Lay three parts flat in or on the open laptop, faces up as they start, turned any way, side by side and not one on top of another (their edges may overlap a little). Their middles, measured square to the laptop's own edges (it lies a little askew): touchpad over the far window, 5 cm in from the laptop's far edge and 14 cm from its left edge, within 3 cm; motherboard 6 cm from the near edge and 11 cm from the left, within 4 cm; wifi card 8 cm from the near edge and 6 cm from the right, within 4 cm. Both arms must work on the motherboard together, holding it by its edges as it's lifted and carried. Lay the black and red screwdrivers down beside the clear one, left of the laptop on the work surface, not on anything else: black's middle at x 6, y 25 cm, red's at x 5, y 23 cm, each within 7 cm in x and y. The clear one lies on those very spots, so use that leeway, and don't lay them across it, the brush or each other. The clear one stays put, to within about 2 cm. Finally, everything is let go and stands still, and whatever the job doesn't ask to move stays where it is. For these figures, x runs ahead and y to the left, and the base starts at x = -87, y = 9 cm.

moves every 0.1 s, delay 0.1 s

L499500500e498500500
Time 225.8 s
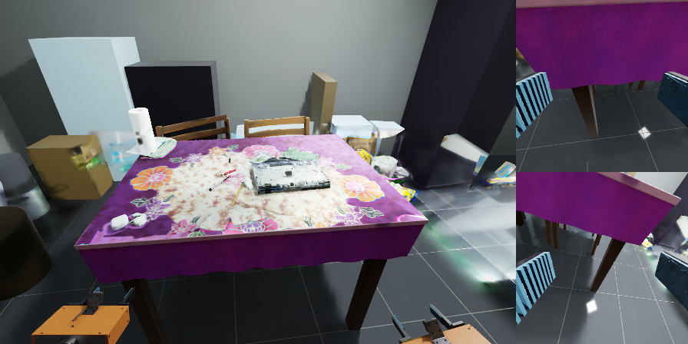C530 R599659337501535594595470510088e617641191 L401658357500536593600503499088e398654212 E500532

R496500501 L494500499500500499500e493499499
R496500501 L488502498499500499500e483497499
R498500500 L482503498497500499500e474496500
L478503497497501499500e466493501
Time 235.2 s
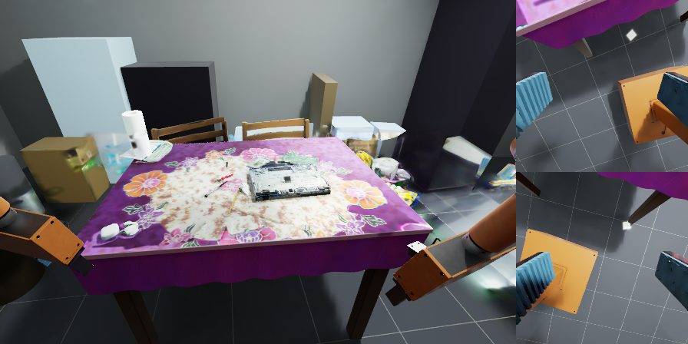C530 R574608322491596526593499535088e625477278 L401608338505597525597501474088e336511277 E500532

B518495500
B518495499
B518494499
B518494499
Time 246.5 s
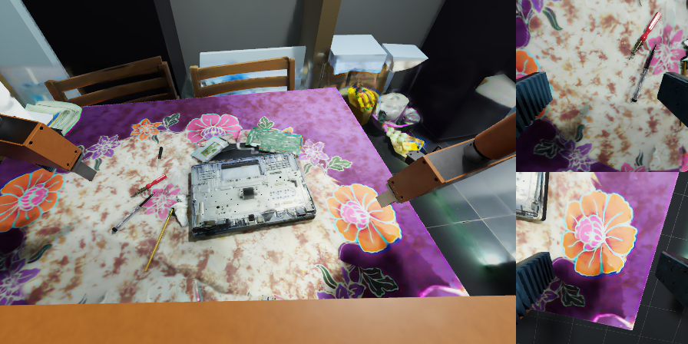C550 R575602322491596525593499536088e627472278 L402602337505597525597501475088e339505276 E500552

L502506514496506505500e516495522
L509513525494512508500e530495540
L522520532492517509500e542500555
L538529531490521508500e552510564
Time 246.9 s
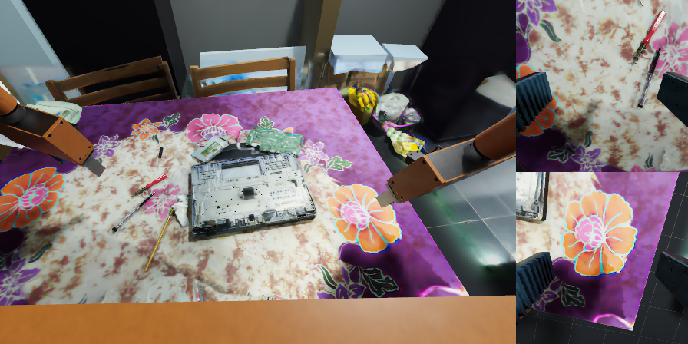C550 R575602322491596525593499536088e627472278 L405605345501598519593507463088e347504287 E500552

L552535525489523505500e556521565
L558538515488522502500e554528557
L554534507490518500500e545529544
L536523502494511499500e529521526
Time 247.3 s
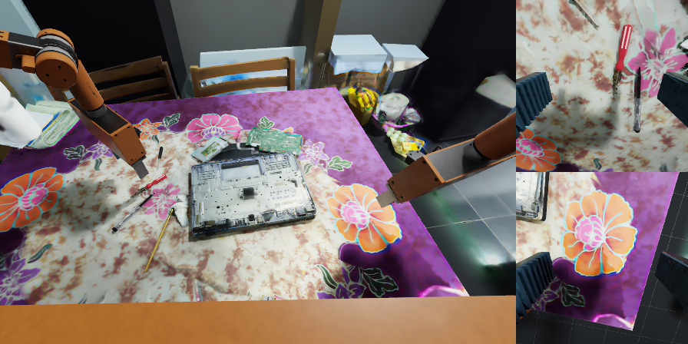C550 R575602322491596525593499536088e627472278 L426618354499600504576504435088e366511310 E500552

L515510499497504499500e511509510
L503502499
hold
hold
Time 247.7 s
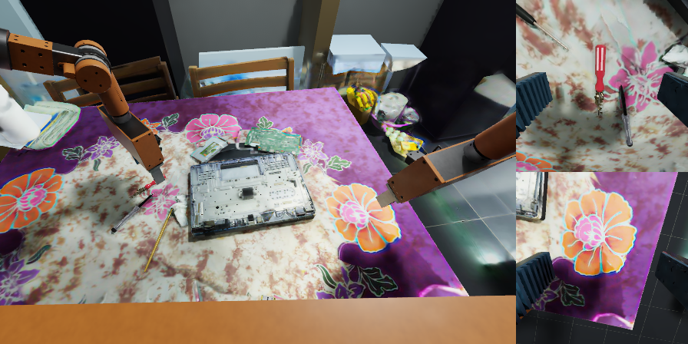C550 R575602322491596525593499536088e626472279 L432622354500600500572500430088e373516316 E500552

hold
R497502499499499499500e498501505
R491507496497494496500e490504516
R482514493496488492500e478508530
R472520489495483489500e467514542
R461525484493478489500e458522551
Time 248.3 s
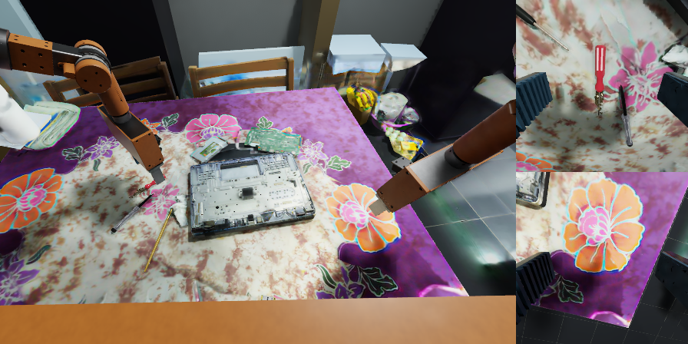C550 R570606319497598521588493547088e620475288 L432622354500600500571500430088e373516316 E500552

R452528479492475489500e451531556
R444529473492473490500e445541557
R435528466493472493500e442549554
R430524458493473496500e441556547
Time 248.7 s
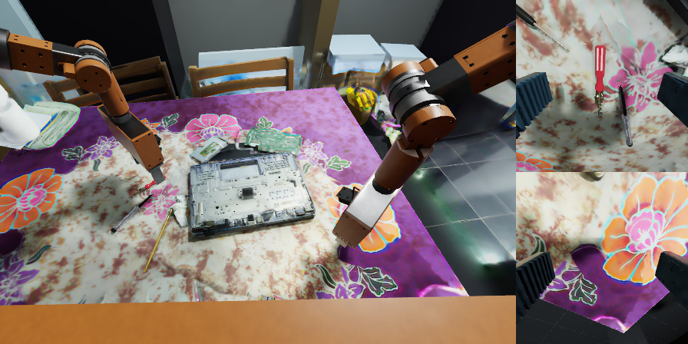C550 R550617310507599512563487576088e599488309 L432622354500600500571500430088e373516316 E500552

R429519452493475500500e442559538
R431513450493478503500e446558528
R438506451494482504500e451554519
R448501455495486504500e459547512
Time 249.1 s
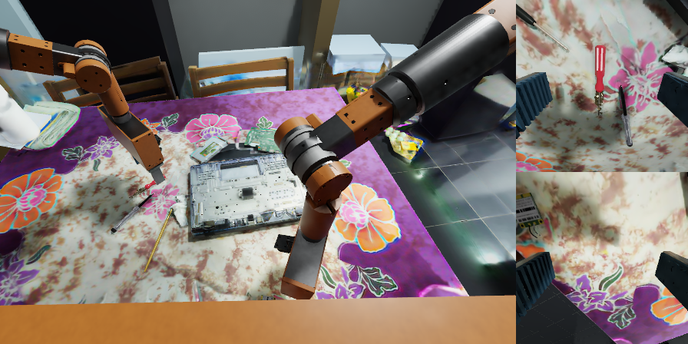C550 R522623291505600505533493594088e577511324 L432622354500600500571500430088e373516316 E500552

R461498464495490504500e469535506
R477498478497494503500e483521502
R492499492e493508501
hold
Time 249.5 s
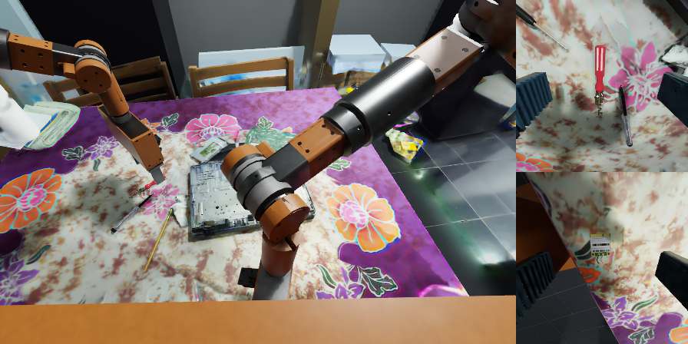C550 R508623279500600501521499598088e565524326 L432622354500600500571500430088e373516316 E500552

hold
hold
hold
R499505500500500500460 L499506500500501500460
R499509499500499500460 L498511501500502500460
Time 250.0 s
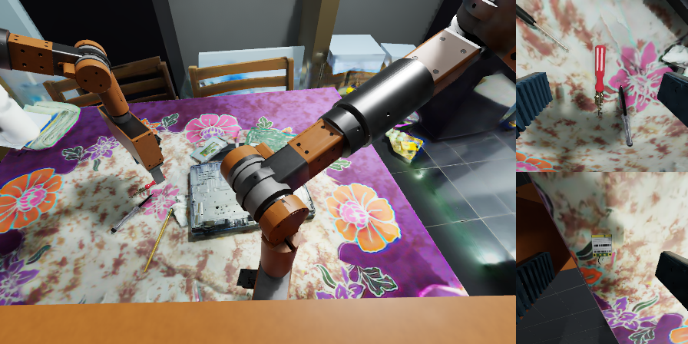C550 R508623279499600501521499598084e565524326 L432623354500600500571500430083e373516316 E500552

R499510498500499500466 L498511500500502500460
R500505499500500500479 L498505500500501500466
R500501500500500499491 L499501500500500500478
R500500500500500500495 L500500500500500500491
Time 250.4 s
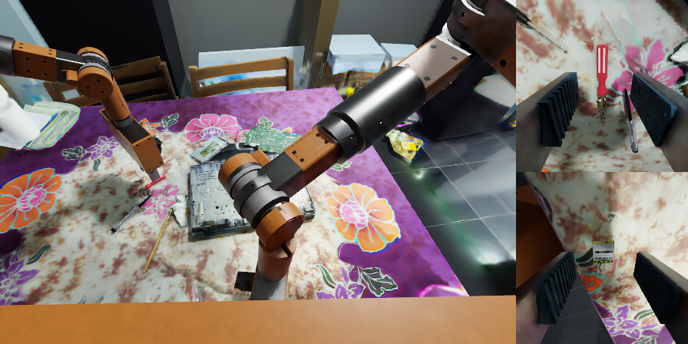C550 R507625279499600501520499598049e564526327 L432625355500600500570500428039e372518317 E500552

hold
hold
hold
hold
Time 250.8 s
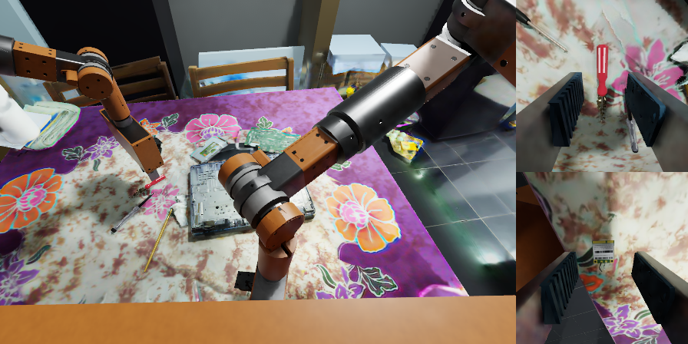C550 R507625279499600501520499598046e564526327 L432625355500600500570500428034e372518317 E500552

R500505500 L500504500
R500508501499499500500 L500508500
R501509500 L499509500
R500508500 L499509500
R500507500 L499508500
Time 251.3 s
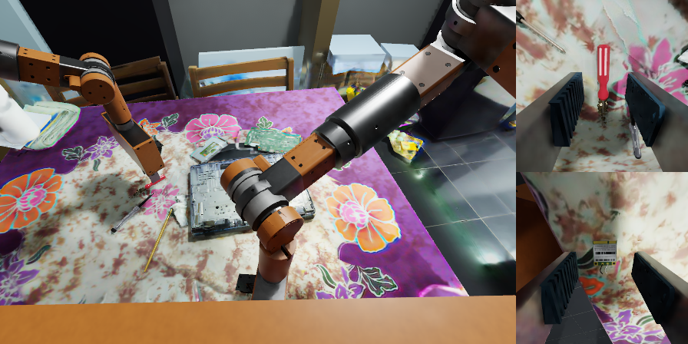C550 R507628279499600500519500598046e563528327 L432628355500600500570500428034e372519317 E500552

R500506500 L500507499
R500506501 L500506499
R500505501499500500500 L500505500
R500505500 L499505500500501501500
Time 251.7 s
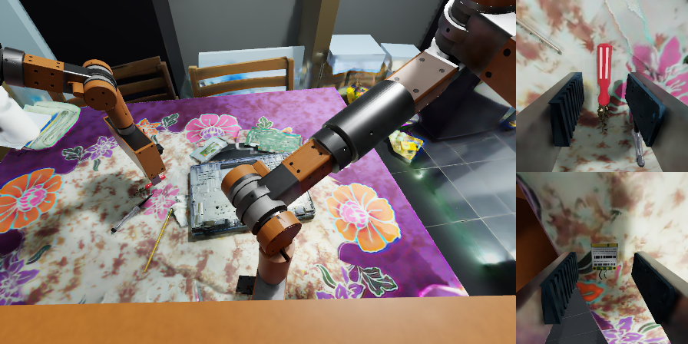C550 R507631279499600500519501598046e563530327 L431631355500600500570500428034e372521318 E500552

R500505500 L500505500
R501504500 L500505500
R500504500 L500505500
R500505501499499500500 L500505500
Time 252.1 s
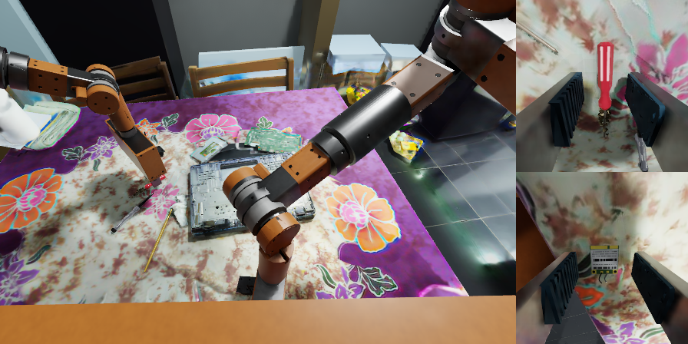C550 R507633279499600499519501598046e563531328 L431633355499600500569501428034e373522319 E500552

R500505501 L500505500
R500505500 L499504500
R500504500 L499504500
R500504500 L500505500
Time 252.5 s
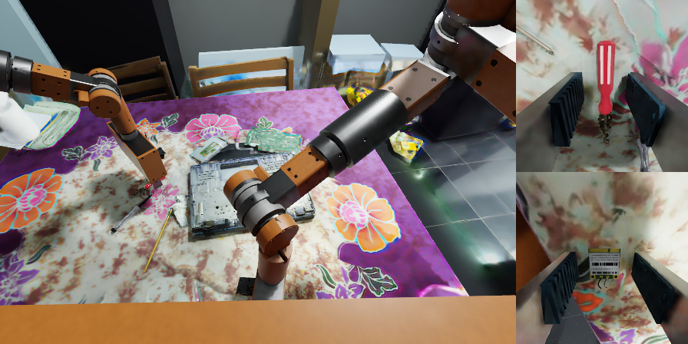C550 R507635279499600498519502598046e563533328 L431635355499600500569501428034e373523319 E500552

R500503500 L500504500
R500502500
hold
hold
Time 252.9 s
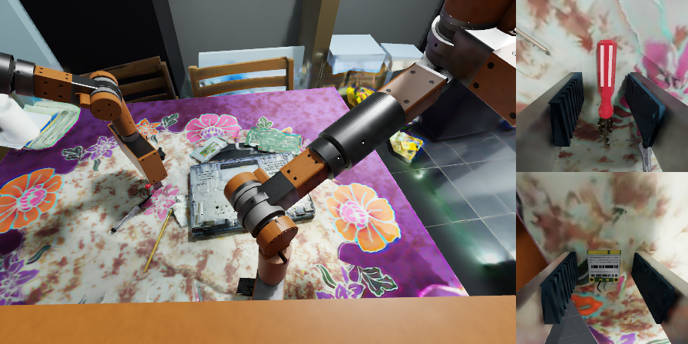C550 R507636279499600498518502598046e563534328 L431636355499600500569501428034e373523319 E500552

hold
R500500500499500500495 L500500500500500500495
R500500500499500500495 L500500500500500500495
R500500501500500500490 L500500500500500500490
R500500500500500500490 L500500500500500500490
R500500500500500500490 L500500500500500500490
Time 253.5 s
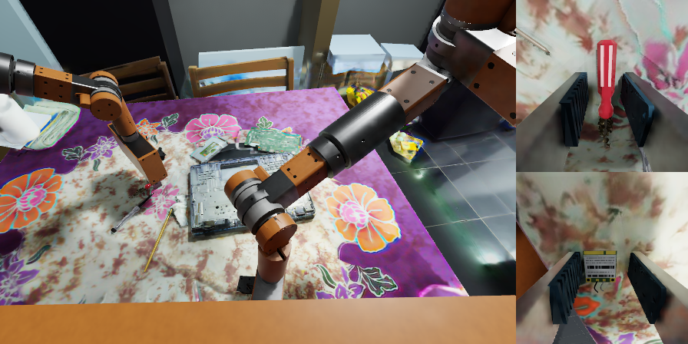C550 R507636280499600498519502598038e563534329 L431636355499600500569501428024e373523319 E500552

R500500500500500500490 L500500500500500500490
R500500499500500500490 L500500500500500500490
R500500500500500500490 L500500500500500500492
R500500500500500500490 L500500500500500500494
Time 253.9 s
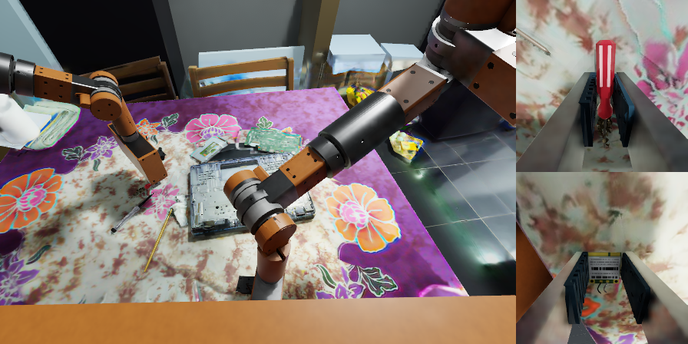C550 R507636280499600498519502598027e563534329 L431636355499600500569501428012e373523319 E500552

R500500500500500500490 L500500500500500500495
R500500500500500500495 L500500500500500500495
R500500500500500500495 L500500500500500500495
R500494500500500500495 L500495500500500500505
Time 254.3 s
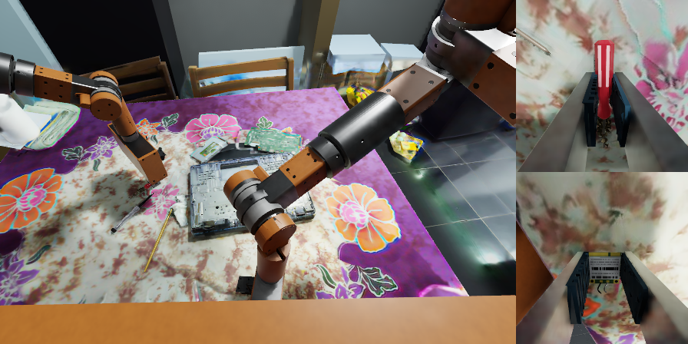C550 R507636280499600498519502598026e563534328 L431636355499600500569501428010e373523319 E500552

R500488500500500500505 L500491500
R500486500 L500489500
R500486501 L500488500
R499486501 L500488500
